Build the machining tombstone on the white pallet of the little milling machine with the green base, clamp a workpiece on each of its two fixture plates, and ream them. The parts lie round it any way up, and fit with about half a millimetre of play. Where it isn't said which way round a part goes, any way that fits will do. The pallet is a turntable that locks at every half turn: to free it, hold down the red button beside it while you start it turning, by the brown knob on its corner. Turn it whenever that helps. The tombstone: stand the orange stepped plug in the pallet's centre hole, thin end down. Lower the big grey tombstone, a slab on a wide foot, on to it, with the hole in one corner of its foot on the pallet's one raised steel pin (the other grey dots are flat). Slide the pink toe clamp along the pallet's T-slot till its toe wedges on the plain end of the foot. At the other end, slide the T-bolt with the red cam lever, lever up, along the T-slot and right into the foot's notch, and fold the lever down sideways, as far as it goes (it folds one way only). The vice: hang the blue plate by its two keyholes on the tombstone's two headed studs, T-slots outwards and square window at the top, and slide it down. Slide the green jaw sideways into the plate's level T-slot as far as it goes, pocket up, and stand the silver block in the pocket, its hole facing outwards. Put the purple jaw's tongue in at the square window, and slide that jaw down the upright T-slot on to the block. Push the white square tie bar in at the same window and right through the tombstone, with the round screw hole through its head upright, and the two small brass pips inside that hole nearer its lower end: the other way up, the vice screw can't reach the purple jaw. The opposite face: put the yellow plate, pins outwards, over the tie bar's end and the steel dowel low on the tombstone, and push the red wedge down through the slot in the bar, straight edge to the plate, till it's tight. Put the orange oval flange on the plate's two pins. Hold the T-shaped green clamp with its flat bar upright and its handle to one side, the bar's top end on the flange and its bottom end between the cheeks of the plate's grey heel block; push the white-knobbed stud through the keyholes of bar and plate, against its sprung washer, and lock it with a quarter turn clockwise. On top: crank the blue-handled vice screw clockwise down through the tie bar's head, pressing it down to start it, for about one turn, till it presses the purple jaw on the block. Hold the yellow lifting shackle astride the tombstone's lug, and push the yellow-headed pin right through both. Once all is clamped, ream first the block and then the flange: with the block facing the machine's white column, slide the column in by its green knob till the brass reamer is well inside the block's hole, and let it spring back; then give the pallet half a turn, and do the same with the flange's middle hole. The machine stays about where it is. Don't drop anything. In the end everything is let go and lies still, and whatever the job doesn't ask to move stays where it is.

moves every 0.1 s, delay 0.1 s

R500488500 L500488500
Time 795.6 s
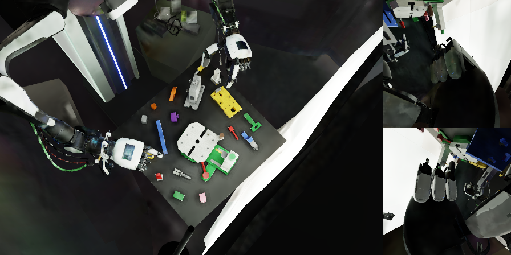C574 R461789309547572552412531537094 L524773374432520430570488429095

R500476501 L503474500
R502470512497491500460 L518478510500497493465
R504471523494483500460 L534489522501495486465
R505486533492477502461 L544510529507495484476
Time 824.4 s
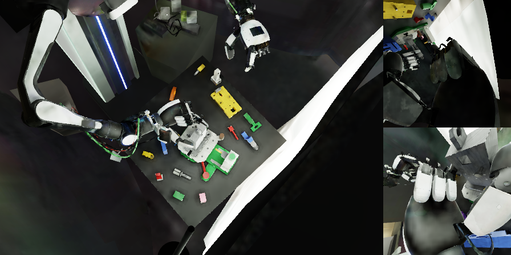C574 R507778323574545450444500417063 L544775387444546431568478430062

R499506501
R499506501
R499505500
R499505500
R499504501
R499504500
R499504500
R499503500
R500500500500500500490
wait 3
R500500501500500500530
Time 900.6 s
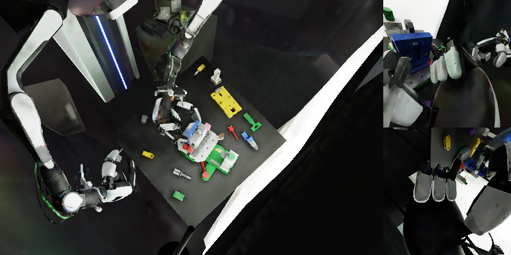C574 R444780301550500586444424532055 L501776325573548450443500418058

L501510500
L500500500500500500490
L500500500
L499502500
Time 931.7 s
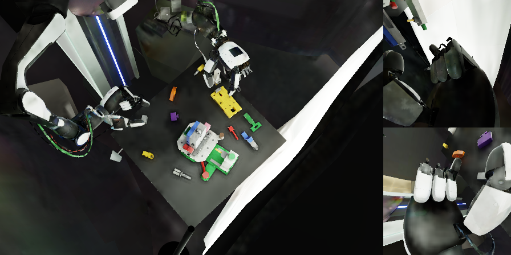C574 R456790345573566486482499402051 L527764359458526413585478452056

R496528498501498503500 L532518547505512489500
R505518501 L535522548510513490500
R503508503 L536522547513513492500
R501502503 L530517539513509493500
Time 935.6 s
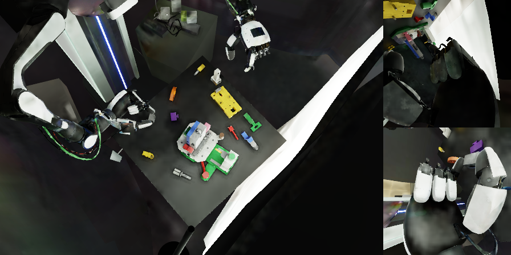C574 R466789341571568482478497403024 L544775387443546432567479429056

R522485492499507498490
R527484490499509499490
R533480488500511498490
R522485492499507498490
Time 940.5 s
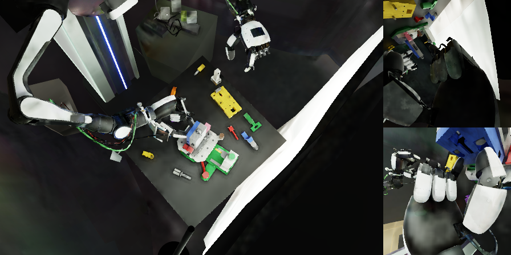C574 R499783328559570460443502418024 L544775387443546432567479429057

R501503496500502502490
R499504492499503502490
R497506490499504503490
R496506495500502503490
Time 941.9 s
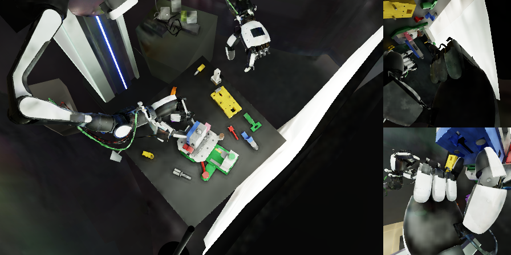C574 R499783328558571460442501419024 L544775387443546432567479429057

R499506500
R499505500500501501490
R499505500
R499506500
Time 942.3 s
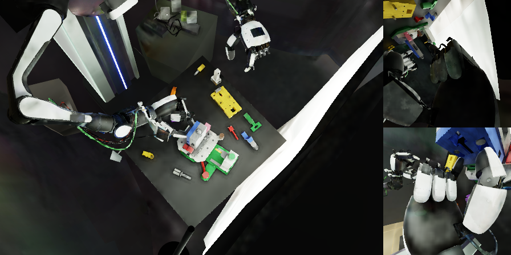C574 R499783328558571459442501419024 L544775387443546432567479429057

R499505500
R499505500
R499505500
R499505500
R499505500
R499505500
R500505501
R500505501501501502490
R499505497501502503490
R498506493500503503490
R497507494500503503490
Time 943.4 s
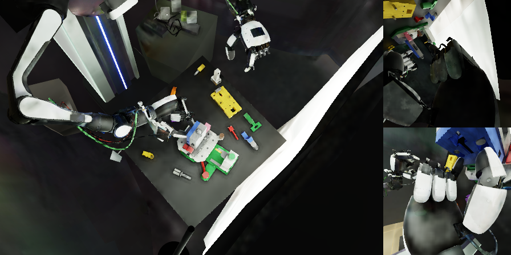C574 R499783328557571459442501419024 L544775387443546432567479429057

R496508495500503504490
R497507498501502503490
R498506502501501503490
R499506503501500502490
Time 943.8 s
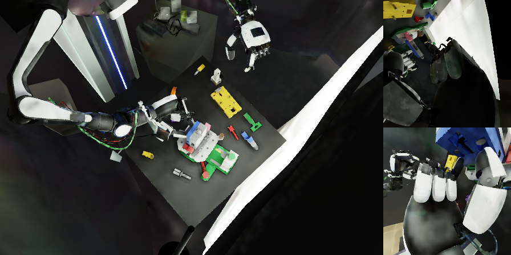C574 R499783328557571459441501419024 L544775387443546432567479429057

R500505503
R500505500
R500505497500501502490
R500505497
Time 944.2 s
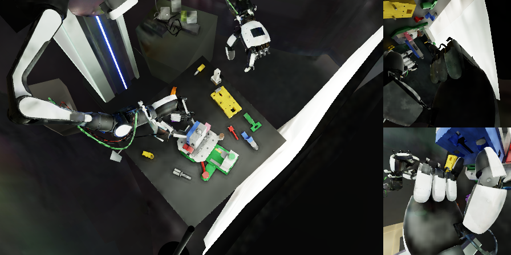C574 R499783328557572459441501419024 L544775387443546432567479429057

R498508498500502502490
R497510498501502503490
R498509499501501503490
R499507499
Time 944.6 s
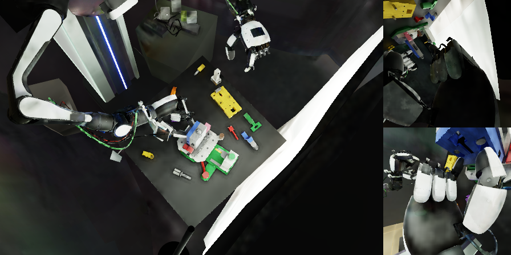C574 R499783328557571459441501419024 L544775387443546432567479429057

R499507498
R499507499
R498507499
R498508499
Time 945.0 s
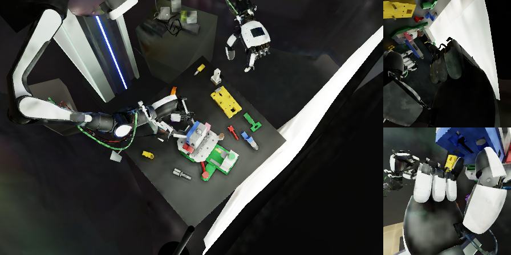C574 R499783328557571459441501419024 L544775387443546432567479429057

R498508499
R498507499
R498507499
R499508499
R499504499500501502490
R499499498
R499496499500501501490
R499492498
R499493498
R500496498
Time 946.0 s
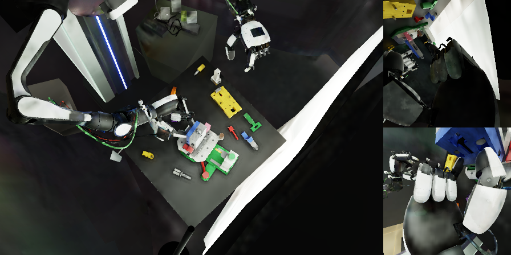C574 R499783328555573459440500420024 L544775387443546432567479429057

R500496498
R500496498
R500496498
R500496498
R500497498
R500497499
R500498499
R500498499
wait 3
R502497500501500501490
R503495500502500503490
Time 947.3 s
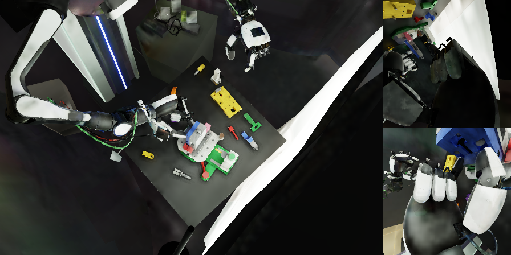C574 R498783328554573459440499420024 L544775387443546432567479429057

R503495500
R502496500
R502496501
R502496501
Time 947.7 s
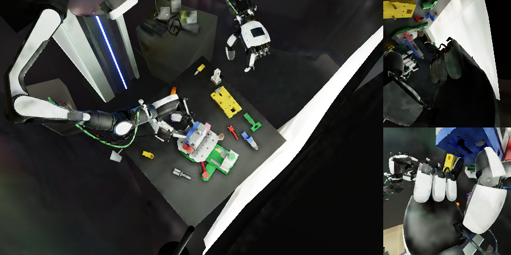C574 R499783328551576460440498420024 L544775387443546432567479429057

R502496501
R502496501
R501499502
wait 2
R502501500501500499490
R502503499502499499490
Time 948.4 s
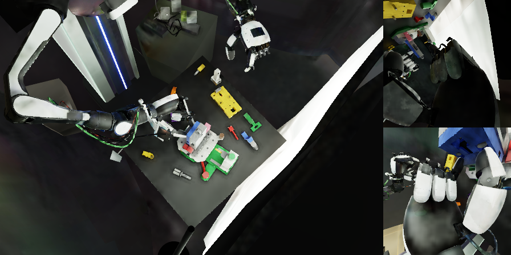C574 R499781328553575460440500420024 L544775387443546432567479429057

R501504499
R499505499
R500500500
R500500500500500500490
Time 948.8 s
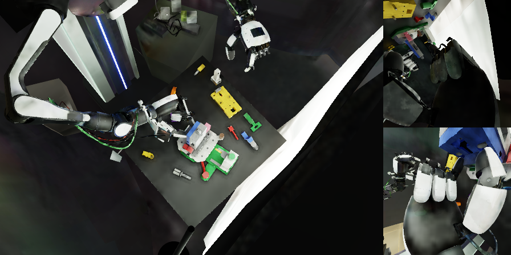C574 R499782328554575462441501419024 L544775387443546432567479429057

hold
hold
hold
hold
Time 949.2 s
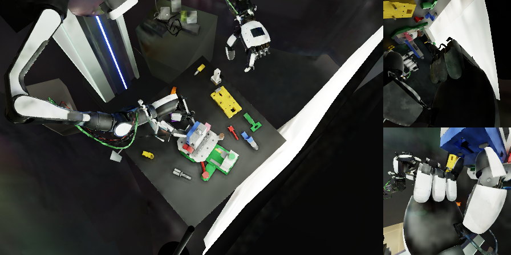C574 R499781328554575462441501419024 L544775387443546432567479429057

R498504493500502502490
R496507487500503504490
R496506494500502503490
R497504500501500502490
R499503505501499501490
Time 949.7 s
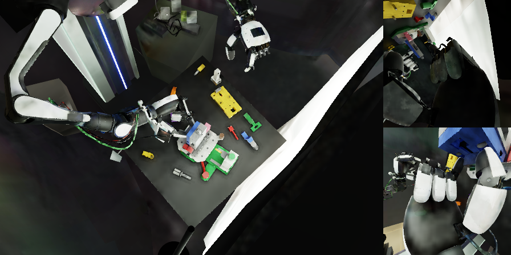C574 R499782328553576463441502419024 L544775387443546432567479429057

R502500509501498499490
R502500505
R502500500500500499490
R500502494499502501490
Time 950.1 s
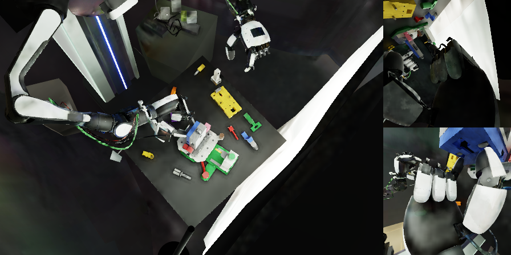C574 R499782328554576464442503419024 L544775387443546432567479429057

R498503491498503502490
R497503489498503502490
R498503490499503502490
R497504492499502502490
R495505493499502503490
R496506496500502503490
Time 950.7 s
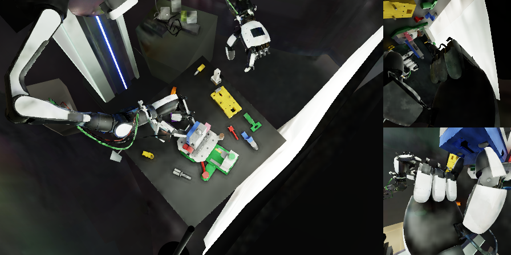C574 R499782328554576463442502419024 L544775387443546432567479429057

R498506499501501502490
R499505500
R499504499
R499503498500500501490
R499503498
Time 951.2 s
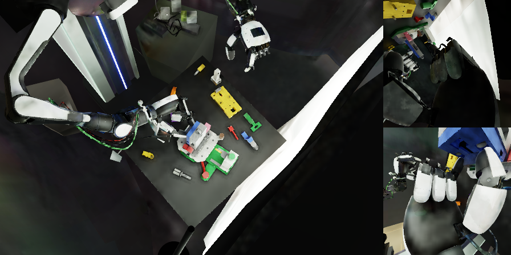C574 R499782328554576464441503419024 L544775387443546432567479429057

R499503498
R499503498
R499503498
R499503498
R499503498
R499502498
R499501499
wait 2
R500502499
R500504499
R499504499
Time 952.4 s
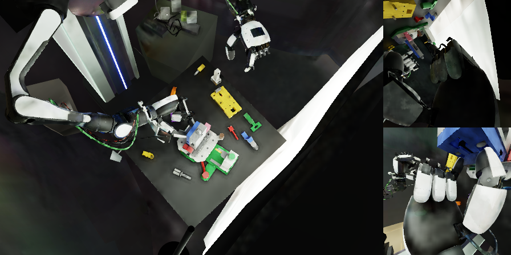C574 R499782328554576464442502419024 L544775387443546432567479429057

R499504500
R499507499
R500509499
R500509499
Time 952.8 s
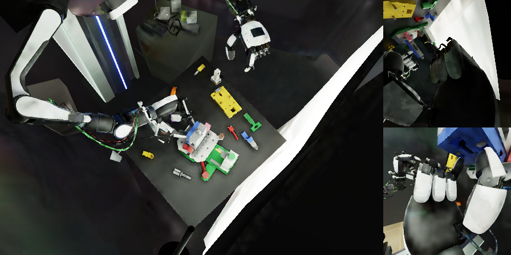C574 R499782328555575463442503419024 L544775387443546432567479429057

R500500500500500500490
hold
R499501500
R498501500
R498501500
R497503497500501502490
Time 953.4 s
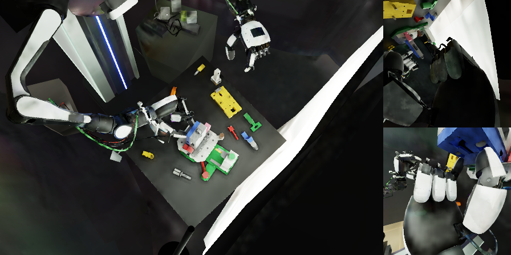C574 R499782328556575464442503418024 L544775387443546432567479429057

R496506493501502504490
R496505496501501504490
R497505500
R498504503500499502490
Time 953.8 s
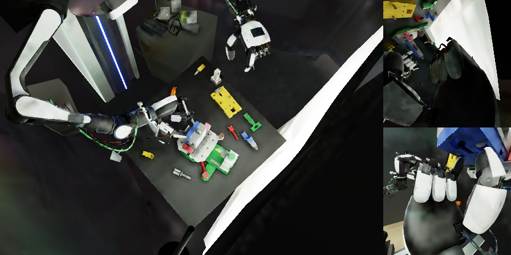C574 R499782328555576465442504418024 L544775387443546432567479429057

R499503506501499501490
R500503503
R500503501
R498503497499501501490
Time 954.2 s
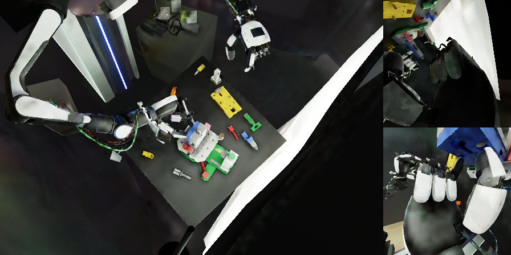C574 R499782328555576465442504418024 L544775387443546432567479429057

R498504494
R497504493499502502490
R496505495499502502490
R496505496499502503490
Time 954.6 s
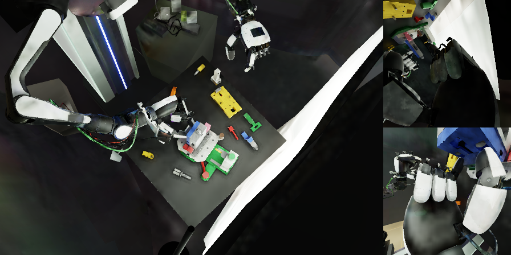C574 R499782328555576465443504418024 L544775387443546432567479429057

R497507499500501503490
R497508500
R498507500500500502490
R498505499500500501490
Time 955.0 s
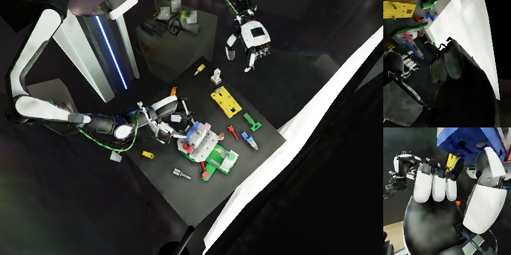C574 R499782328555576465442503418024 L544775387443546432567479429057

R498505499
R498505499
R498505499
R498505499
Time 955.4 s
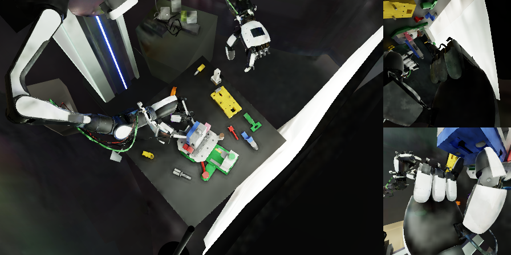C574 R499782328555576465443503418024 L544775387443546432567479429057

R498505499
R498505499
R498505499
R498505499
R498502499
R498499500
R499496500
R500494502500500500490
R500494502
R500495502
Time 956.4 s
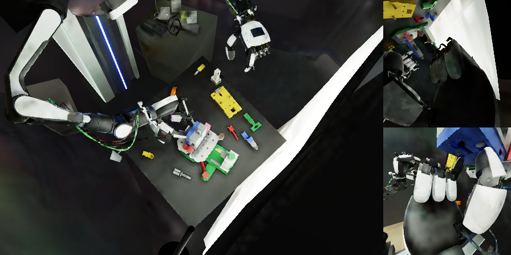C574 R499783328553577464442502419024 L544775387443546432567479429057

R500496503
R500496504
R500496504
R500496503
R500497502
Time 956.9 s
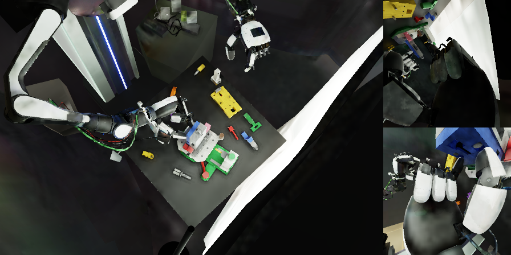C574 R498782327553577464441502419024 L544775387443546432567479429057

R500498502
hold
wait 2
R502499503500499499490
R504498505500498499490
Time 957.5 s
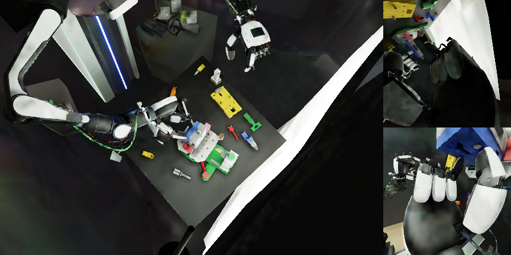C574 R498782327553576464441502419024 L544775387443546432567479429057

R504499504
R503499502
R501500502
hold
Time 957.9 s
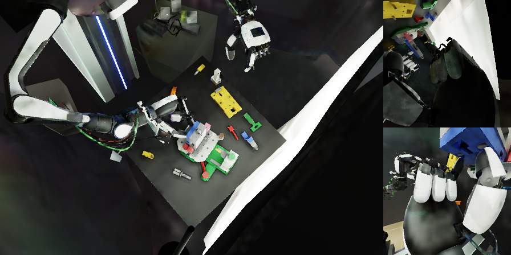C574 R499781328554576464442503418024 L544775387443546432567479429057

hold
R501502500
R502503499
R500504500
R498505500
R499505500
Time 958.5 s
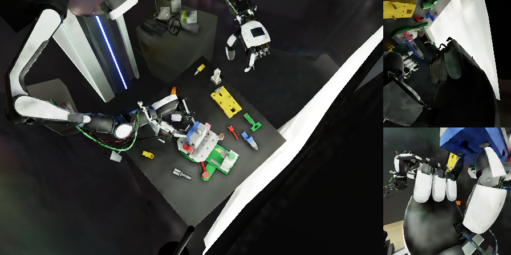C574 R499782328555576465443503418024 L544775387443546432567479429057

R501505500
R501507500
R499509498
R499508498
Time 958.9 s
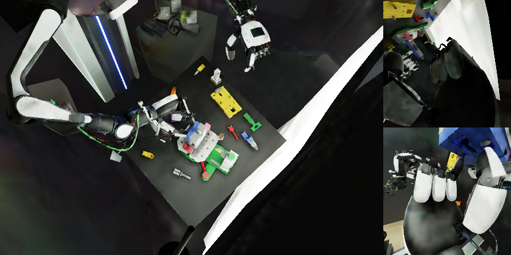C574 R500782329556575465444504417024 L544775387443546432567479429057

R499508498
R500500500500500500490
hold
hold
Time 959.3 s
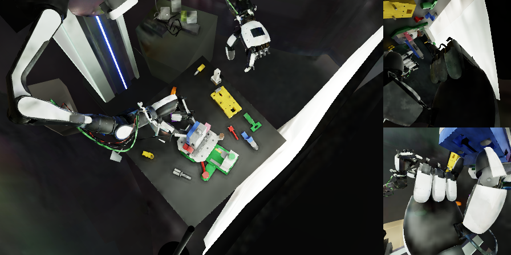C574 R500782329557575466444505417024 L544775387443546432567479429057

R499502499
R496505491499503503490
R493508483499505504490
R494507491500503504490
R495506499501501503490
R498505503501500501490
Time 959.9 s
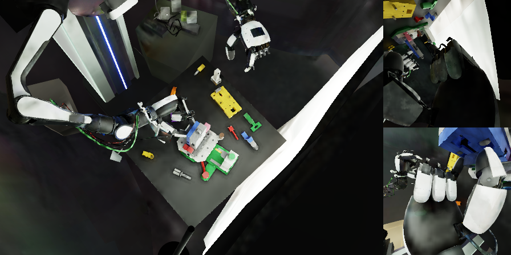C574 R499782329556575466444505417024 L544775387443546432567479429057

R500503506501499500490
R500503501500500500490
R500503495499501500490
R499504491498502501490
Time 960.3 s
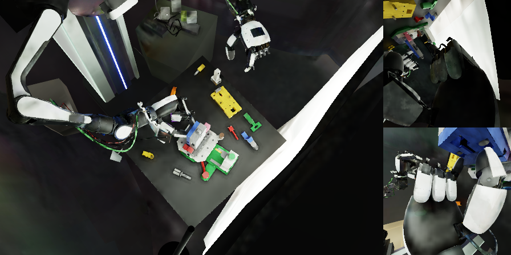C574 R499782329556575466443505418024 L544775387443546432567479429057

R497505489498503502490
R496505487498503503490
R495506490499503503490
R495507494499502503490
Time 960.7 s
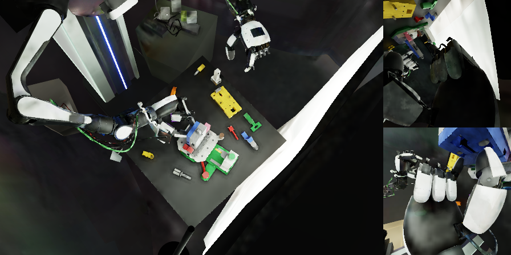C574 R499782329557575466444505417024 L544775387443546432567479429057

R496508496499502503490
R497508498500501503490
R498507498
R498505497500501502490
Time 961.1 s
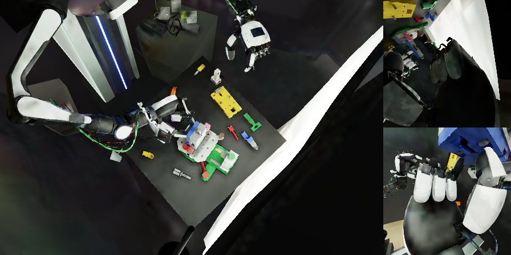C574 R499782329556575466443505418024 L544775387443546432567479429057

R498505496
R498506496
R498506496
R498506496
R498506496
R498505496
R498505497
R498505497
R496506492500502502490
R494507487500503503490
R494507492500502503490
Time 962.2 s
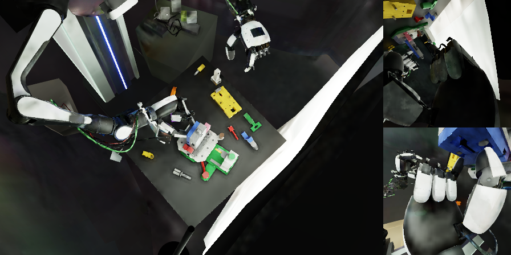C574 R499782329557575467444506417024 L544775387443546432567479429057

R495507497500501503490
R497506500501500502490
R498505502
R498505499
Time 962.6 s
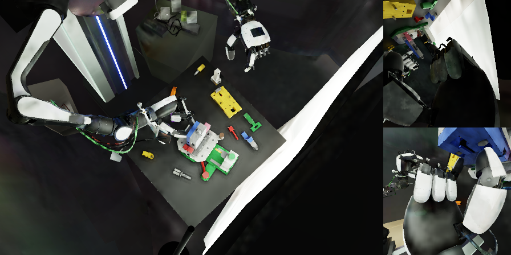C574 R499783328557576467444506417024 L544775387443546432567479429057

R498505495499501501490
R497505492499502502490
R496506490499503503490
R496506489499504503490
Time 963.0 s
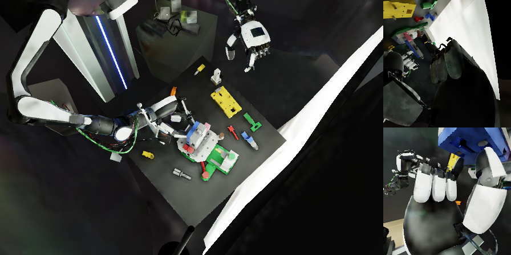C574 R499783328557575468445506417024 L544775387443546432567479429057

R496507491499503503490
R495508494499502504490
R496508495499502504490
R496509496500502503490
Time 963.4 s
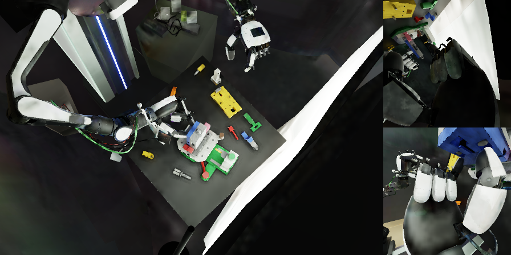C574 R499783328557575468445506417024 L544775387443546432567479429057

R497508496500502503490
R497507495499502502490
R497507495499502502490
R497507495500502503490
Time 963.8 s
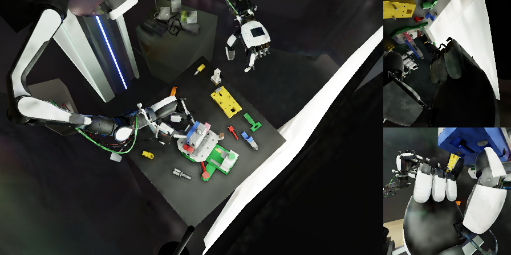C574 R499783328558575467444506417024 L544775387443546432567479429057

R497507495500502503490
R497507495500502503490
R497507495499502503490
R497507495499502503490
R497507495500502503490
R497507495500502503490
R497504496
R498501497500501502490
